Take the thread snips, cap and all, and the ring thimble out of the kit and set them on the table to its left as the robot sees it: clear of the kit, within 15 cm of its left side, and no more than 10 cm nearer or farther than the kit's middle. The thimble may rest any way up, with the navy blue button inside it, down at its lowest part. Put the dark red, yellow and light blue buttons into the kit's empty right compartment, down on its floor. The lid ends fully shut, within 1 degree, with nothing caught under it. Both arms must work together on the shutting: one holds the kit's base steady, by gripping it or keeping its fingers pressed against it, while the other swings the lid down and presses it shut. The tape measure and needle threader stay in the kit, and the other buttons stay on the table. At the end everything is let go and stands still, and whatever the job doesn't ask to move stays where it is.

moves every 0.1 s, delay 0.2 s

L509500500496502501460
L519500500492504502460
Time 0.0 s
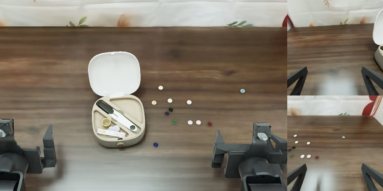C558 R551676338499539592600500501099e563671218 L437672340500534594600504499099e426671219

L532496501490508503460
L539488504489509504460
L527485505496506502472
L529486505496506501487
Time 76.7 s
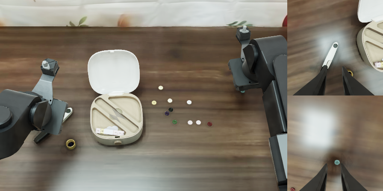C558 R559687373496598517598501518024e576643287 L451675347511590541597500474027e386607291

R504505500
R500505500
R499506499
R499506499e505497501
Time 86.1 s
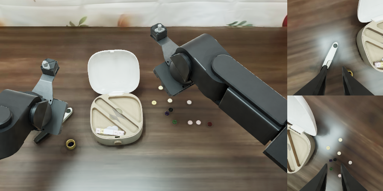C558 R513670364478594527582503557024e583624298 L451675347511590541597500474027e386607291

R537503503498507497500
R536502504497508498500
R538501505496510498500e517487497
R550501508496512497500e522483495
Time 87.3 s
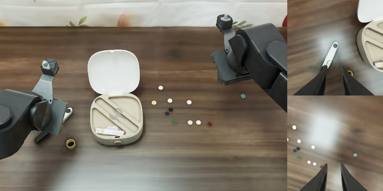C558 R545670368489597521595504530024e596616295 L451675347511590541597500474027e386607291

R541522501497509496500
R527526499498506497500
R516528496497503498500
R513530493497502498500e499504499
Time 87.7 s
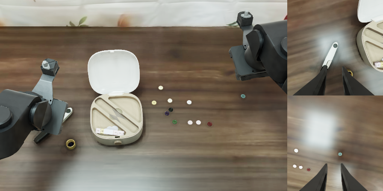C558 R556673371494598520598502521024e597613295 L451675347511590541597500474027e386607291

R509525494497502498500e498502500
R507519494497500498500
R506515497
R504515496
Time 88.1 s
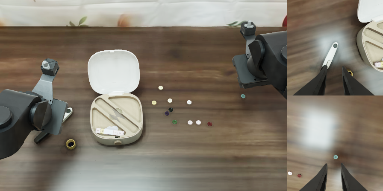C558 R559680371495598519598501519024e597614294 L451675347511590541597500474027e386607291

R502517495
R502519494
R503519493
R504516493
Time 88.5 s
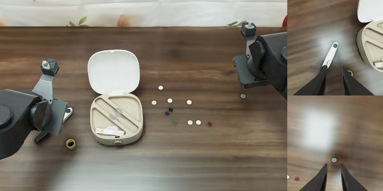C558 R560682372495598519598501519024e596615295 L451675347511590541597500474027e386607291

R504513494
R503511494
R503510494
R503510494
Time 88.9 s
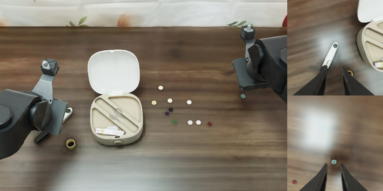C558 R560684372495598519598501519024e595616295 L451675347511590541597500474027e386607291

R503510494
R503508495
R501504498
hold
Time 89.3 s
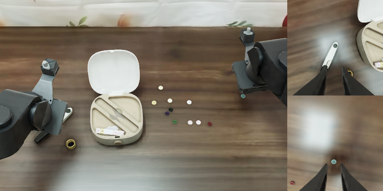C558 R560686370496598518598501519024e595616295 L451675347511590541597500474027e386607291

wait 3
R499503499
R499507499
R499508499
R500508499
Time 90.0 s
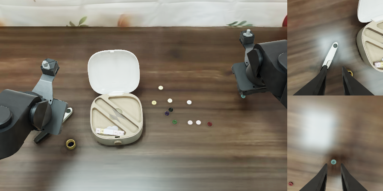C558 R560687370496598518598501519024e595617295 L451675347511590541597500474027e386607291

R501506500
R501505500
R501504500
R500504500
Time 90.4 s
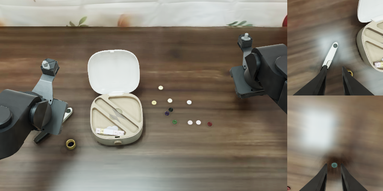C558 R560690370496598517598501519024e594618295 L451675347511590541597500474027e386607291

R500504499
R500504498
R501504498
R500505497
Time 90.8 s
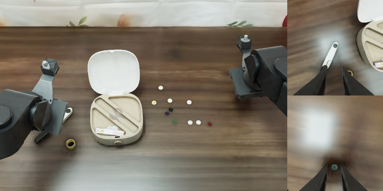C558 R560691370496598517598501519024e594618295 L451675347511590541597500474027e386607291

R501505497
R500505497
R500505497
R500505497
R500505497
R500505497
R500505497
R500505497
R500505497
R500505497
R500505497
R500505497
R500505497
R500505497500500500483
R500505497500500500483
R499505496499500500491
R498505495
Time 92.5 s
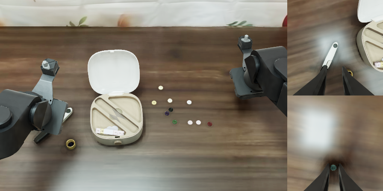C558 R561691370497598518598500518013e594618295 L451675347511590541597500474027e386607291

R498505496
R498505496
R498505496
R498505496
R498505495
R498505496
R498505496
R498505496
R498505496
R498505496
R498505496
R498505496
R498505496
R498505496
R498505496
R498504496
R499502498
R499501499
R500500500
R500499501
R500497502
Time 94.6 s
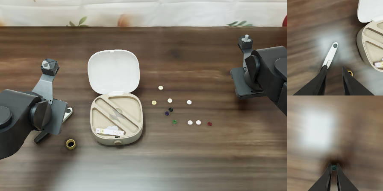C558 R561691370497598518598500518009e594618295 L451675347511590541597500474027e386607291

R500495503
R500494505
R501490505
R500488505
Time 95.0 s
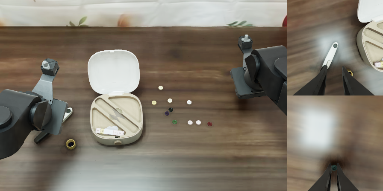C558 R561691370497598517598500519009e594618295 L451675347511590541597500474027e386607291

R500485505
R500480506
R500481507
R499484507503500501500
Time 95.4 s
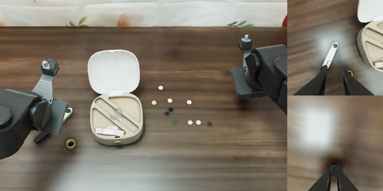C558 R561691370497599515598500518009e593618295 L451675347511590541597500474027e386607291

R502488506
R502489505
R503489505
R503489505
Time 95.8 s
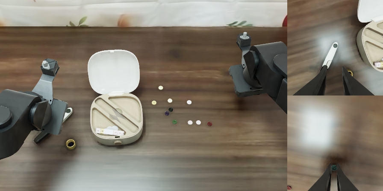C558 R560689370497599516598500519009e593617295 L451675347511590541597500474027e386607291

R504490505
R505493503
R503497501
hold
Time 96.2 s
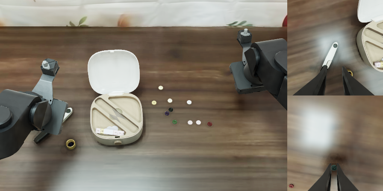C558 R560687371497598517598500519009e594617296 L451675347511590541597500474027e386607291

hold
R487497498501497501500
R473494496502494502500
R462493494503491502500
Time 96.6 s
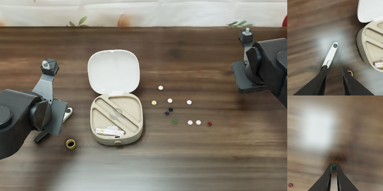C558 R560686371497598517598500519009e594616295 L451675347511590541597500474027e386607291

R458494493503490502500
R456496491503490501500
R466500493502492501500
R462500492502491501500
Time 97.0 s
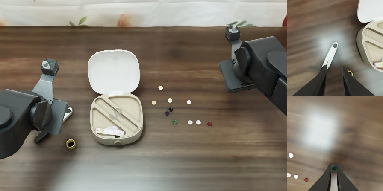C558 R551682370493597521596501526009e594616296 L451675347511590541597500474027e386607291

R462500491502492501500
R453499489502490501500
R463501491501491501500
R465501491501492501500
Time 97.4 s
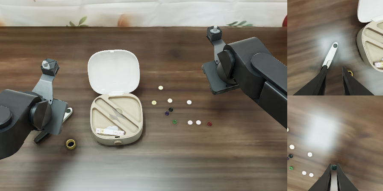C558 R540680369490596524594501534009e592617297 L451675347511590541597500474027e386607291

R465499492502492501500
R453497490503490502500
R462499491502492502500
R464499492502492501500
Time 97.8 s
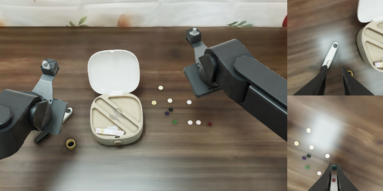C558 R529678367486596526590502543009e588618298 L451675347511590541597500474027e386607291

R465499493502492500500
R454497490502489501500
R463496492502491502500
R466494494503493501500e484506504
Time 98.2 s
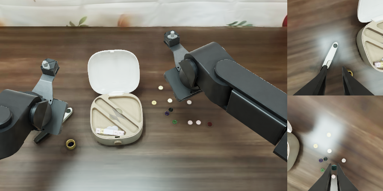C558 R517677364482595526586502550009e584619300 L451675347511590541597500474027e386607291

R466495495503493501500
R451494490503490503500
R463495492502492502500
R468496493502493501500
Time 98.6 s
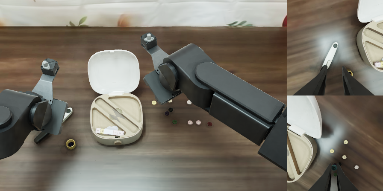C558 R506675363479594528581501558009e579620302 L451675347511590541597500474027e386607291

R470496495502494501500
R464495494503492501500
R467496494503493501500
R480498496502496500500
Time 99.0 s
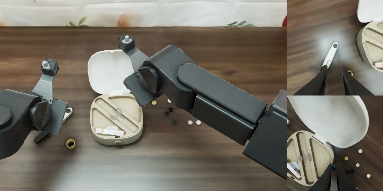C558 R495672361474592528576502565009e573621304 L451675347511590541597500474027e386607291

R487505497501497500500
R489510498
R489513498
R491514497
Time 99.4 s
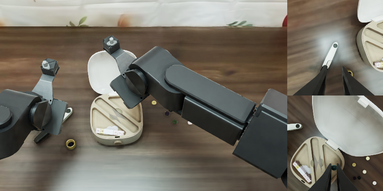C558 R489672360471591529573501569009e570621305 L451675347511590541597500474027e386607291

R492515496500498499500
R493514495
R494515495
R494514495
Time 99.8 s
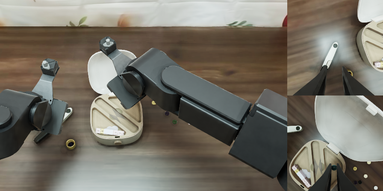C558 R488673361470590531572500570009e569621305 L451675347511590541597500474027e386607291

R495514495
R495514494
R494512495
R494510495
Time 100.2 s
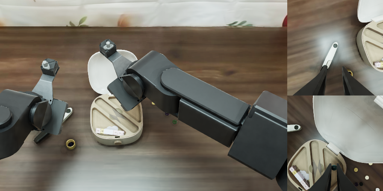C558 R488675361470590531572500570009e568622305 L451675347511590541597500474027e386607291

R494509495
R494509495
R494509495
R495507495
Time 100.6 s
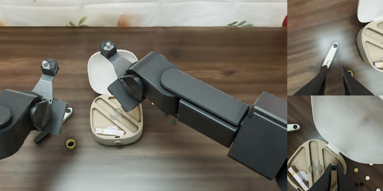C558 R488676360470590530572500570009e568622305 L451675347511590541597500474027e386607291

R498504498
hold
hold
hold
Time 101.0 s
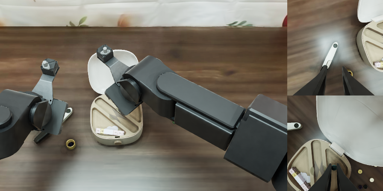C558 R487677359470591529571500570009e567623305 L451675347511590541597500474027e386607291

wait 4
R500504500
R499508501
R500510500
R501509500
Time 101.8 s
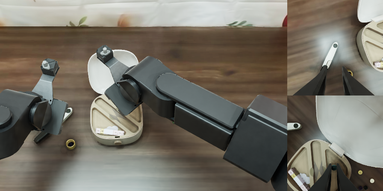C558 R486678359470591530571500570009e567624305 L451675347511590541597500474027e386607291

R501506500
R501503500
R500501500
hold
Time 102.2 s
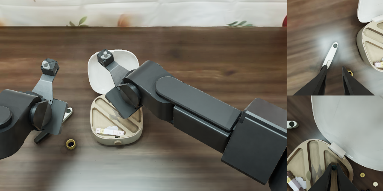C558 R486681359471591529571500570009e566625304 L451675347511590541597500474027e386607291

R500500501500501500506
R500500500500500500506
R499500500500500500505
hold
